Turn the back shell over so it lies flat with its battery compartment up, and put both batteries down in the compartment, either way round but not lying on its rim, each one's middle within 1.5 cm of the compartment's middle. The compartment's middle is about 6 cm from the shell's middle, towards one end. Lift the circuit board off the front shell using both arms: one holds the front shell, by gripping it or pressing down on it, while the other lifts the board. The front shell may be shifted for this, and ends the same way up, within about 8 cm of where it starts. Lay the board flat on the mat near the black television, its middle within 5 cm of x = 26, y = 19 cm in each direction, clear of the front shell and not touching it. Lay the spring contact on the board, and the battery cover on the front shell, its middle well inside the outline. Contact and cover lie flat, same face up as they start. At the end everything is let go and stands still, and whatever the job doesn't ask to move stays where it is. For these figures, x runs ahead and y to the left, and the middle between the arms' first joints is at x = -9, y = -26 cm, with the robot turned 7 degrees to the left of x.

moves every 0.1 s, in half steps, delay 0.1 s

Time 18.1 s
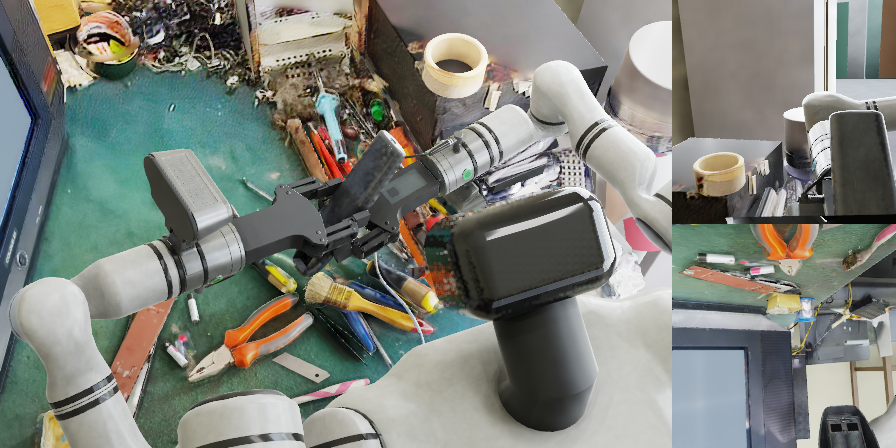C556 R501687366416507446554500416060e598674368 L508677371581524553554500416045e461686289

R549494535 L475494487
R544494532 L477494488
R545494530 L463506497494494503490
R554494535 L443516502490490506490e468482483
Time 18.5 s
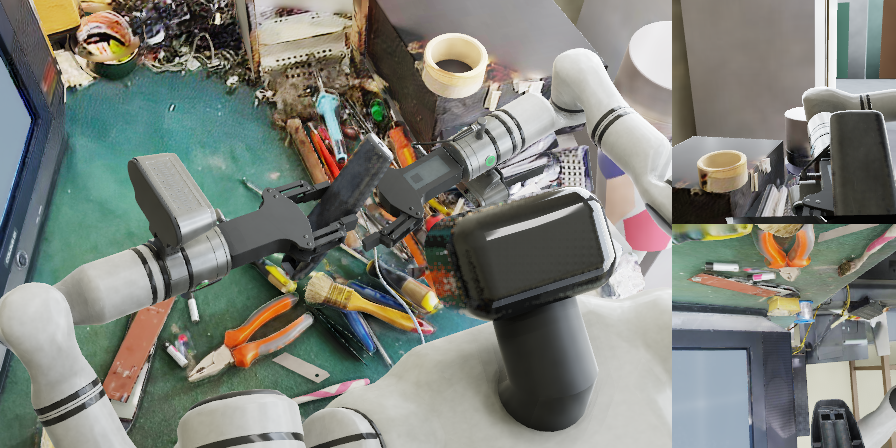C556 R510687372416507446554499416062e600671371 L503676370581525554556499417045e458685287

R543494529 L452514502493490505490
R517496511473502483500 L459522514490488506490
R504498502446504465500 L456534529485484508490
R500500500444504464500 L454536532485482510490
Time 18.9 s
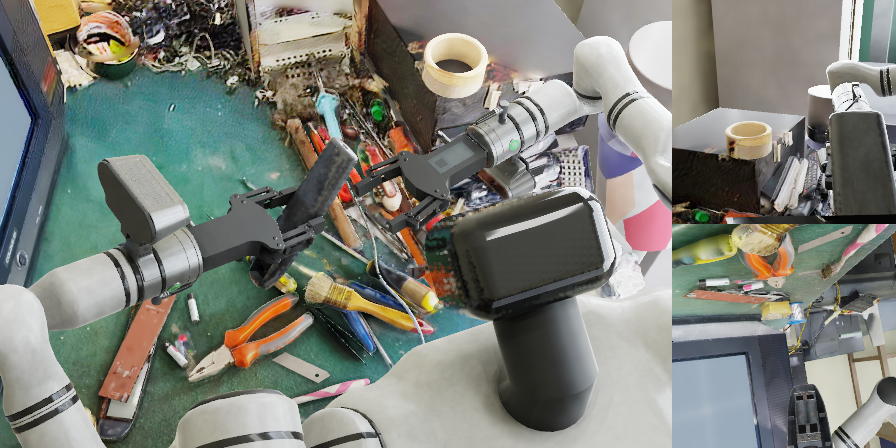C556 R515686376416507446550470419062e602668373 L492683373573535559565494424045e454682286

R499500502448504466500 L455534530485484510490
R499500502443506463500 L453538534484482510490
R501498503444506464500 L452540536485482510490
R503500504444506464500 L453540534485482510490
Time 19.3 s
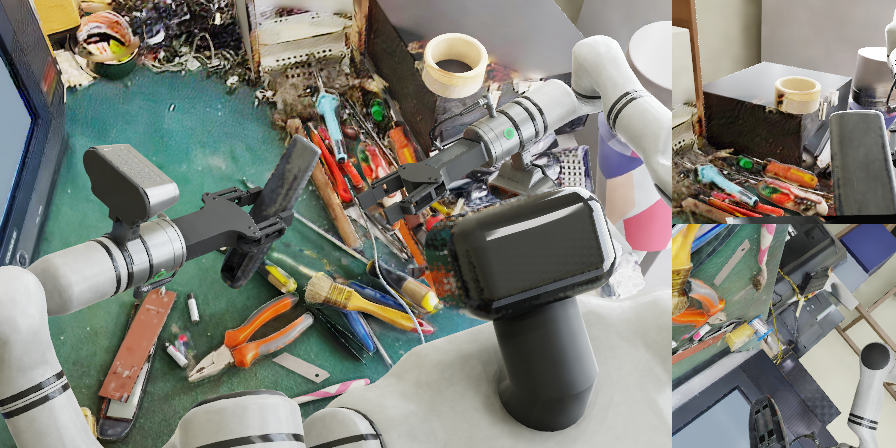C556 R515686376416507446533427440062e602668373 L482691380562546563574491434045e451680288

R501502503441506462500 L450540535484482510490
R501502503444506464500 L451538533485482510490
R502502501444504464500 L451536533485482510490
R502500501443504463500 L452538536484482510490
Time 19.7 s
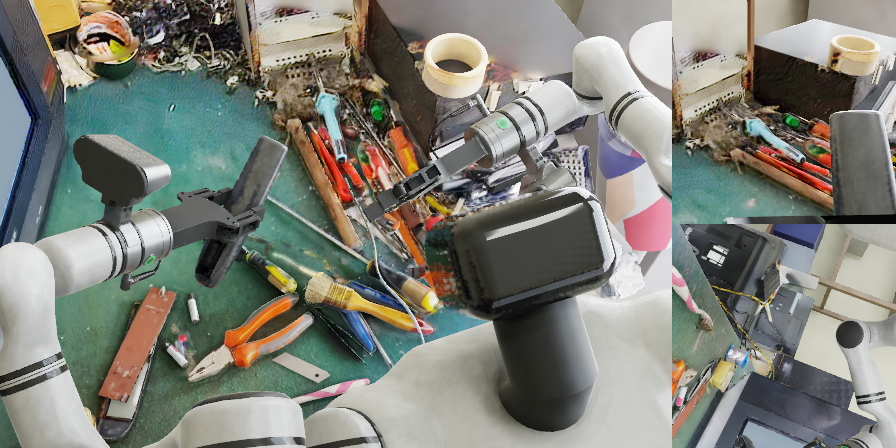C556 R515686376416507446510405472062e603668374 L474699386552556564582489444045e449678291

R500498500444504464500 L452538536485482510490
R499498502444506461500 L452536536485482510490
R501500503438506459500 L450538535483482511490
R503502504444506464500 L454532532485484510490
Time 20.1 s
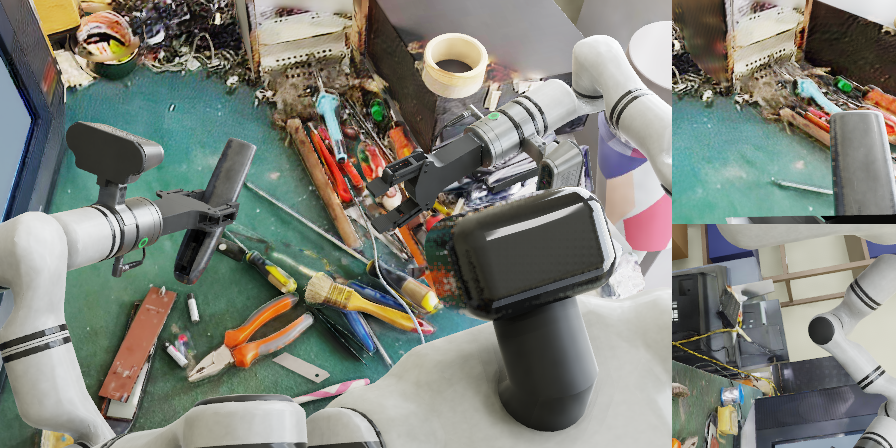C556 R515686376416507445481403517062e604667374 L464708393539568563590488457045e447676297

R501502503446506465500 L456532533486484509490
R499500502443506463500 L452536536485482510490
R501500503444506464500 L452536536485482510490
R501500503444504464500 L452534536485482510490
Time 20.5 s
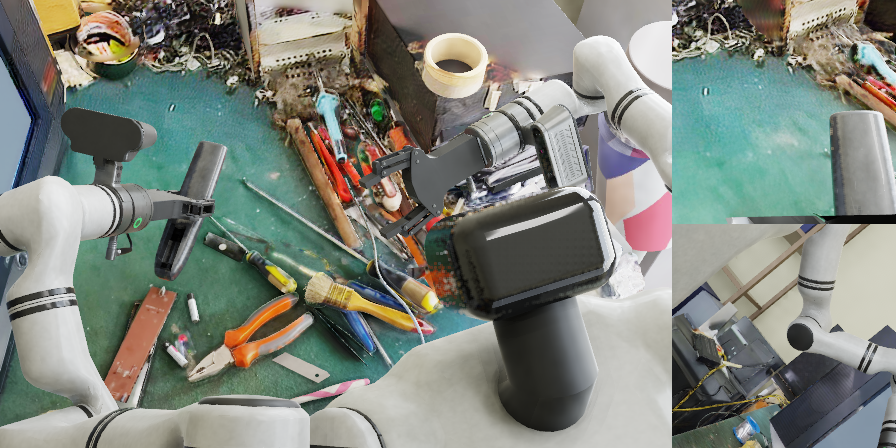C556 R515686376416507446458427555062e604667374 L454716400526577559595490470045e447672305

R502500501443506463500 L452536536485482510490
R500500500444504464500 L454532537485482510490
R503502504443506463500 L454532537485482510490
R502500501440506459500 L453534538485484510490
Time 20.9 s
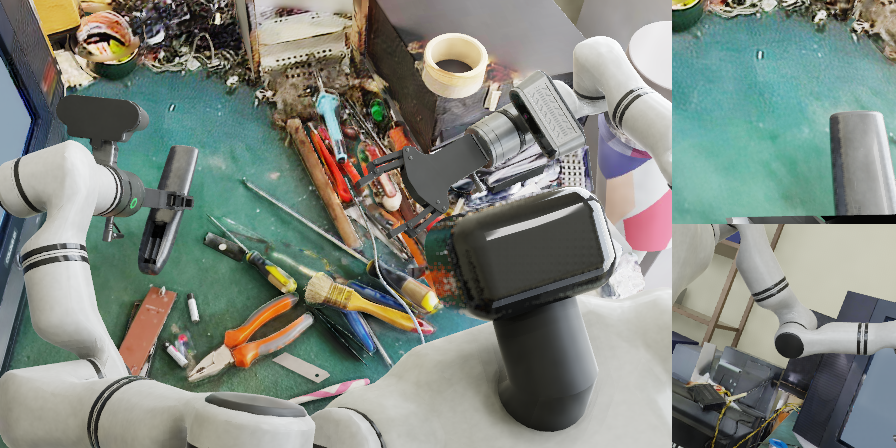C556 R515686376416507445445479581062e605666375 L443726407511586550599495487045e448666316

R501498503446506465500 L456532536485484510490
R501502503473502483500e494504499 L466530530491488509490
R501502503493500496500e492504498 L478528525495492506490
L483530516494492503490
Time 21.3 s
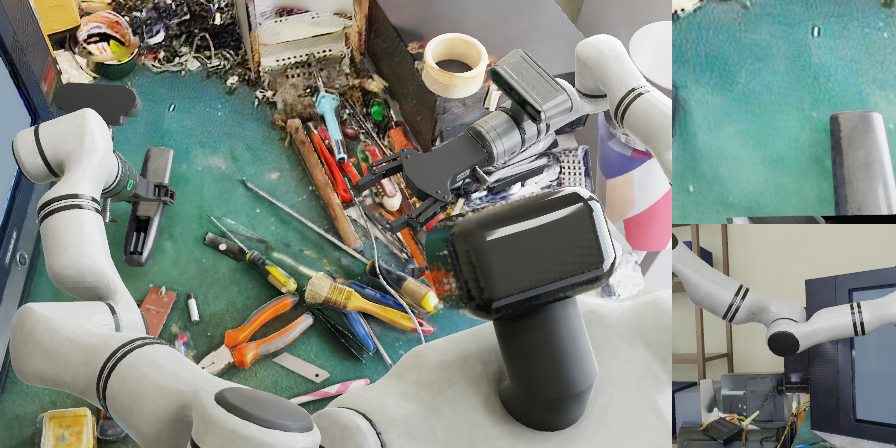C556 R515686376416507446445499584062e605666375 L436732411503589545600499495045e450661324

L496512512
L503510508
L503518504
L502522501
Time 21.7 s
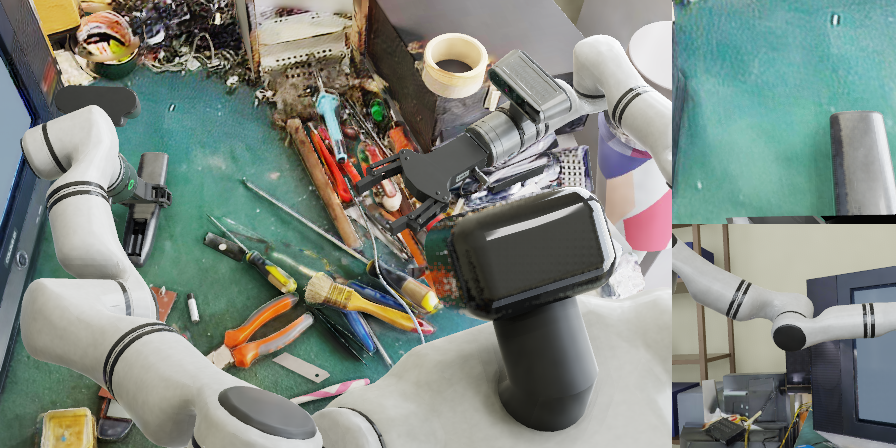C556 R515686376416507446445500584062e604666375 L435736412501590543600500497045e452659327

L503516504
L504512505
L505508503
L505508503
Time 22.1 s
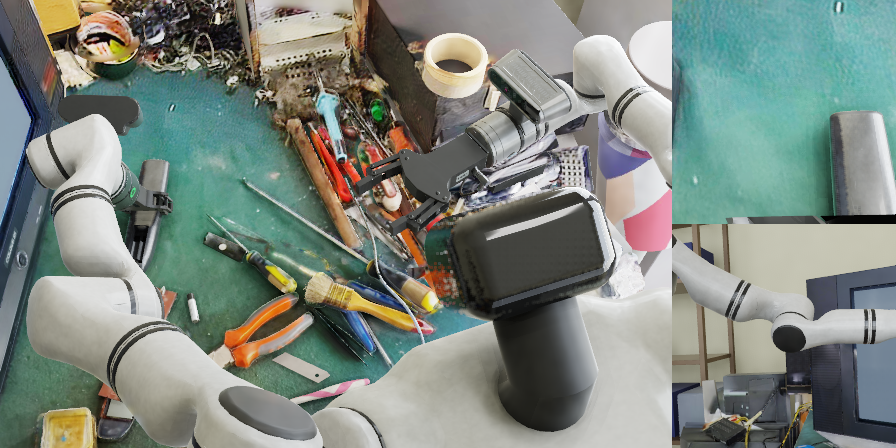C556 R515686376416507446445500584062e604666375 L434739412501590543600500497045e453660328

L504512502
L504512502
L504504505
L506498505
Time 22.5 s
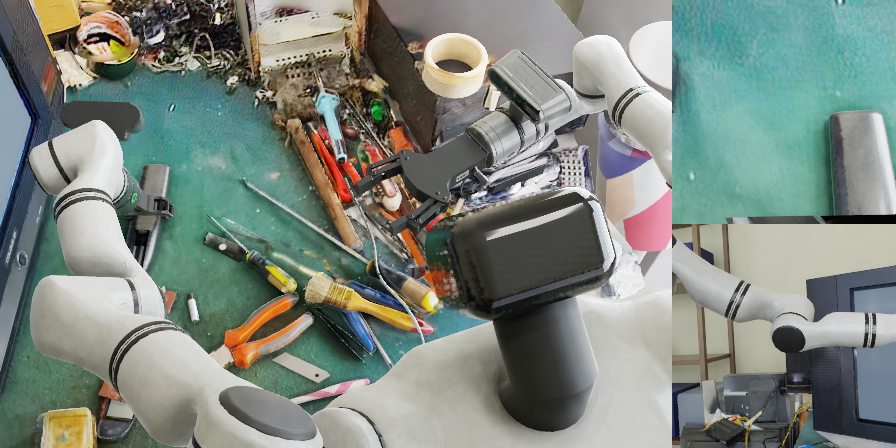C556 R515686376416507446445500584062e604666375 L434741412501590543600500497045e454660328

L504498505
L505498503
L505498503
hold
